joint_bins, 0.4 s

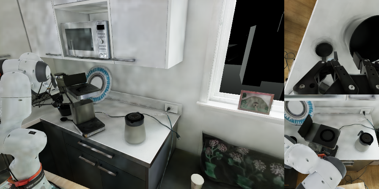R joints 17 19 23 -110 -22 135 123, 533 389 115, 20 0 -98, 93 32 19, 40. Camera -283 -719 693, 86 36 -37, 38 -93 -1

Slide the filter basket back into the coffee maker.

129 128 128 129 129 129 127 117
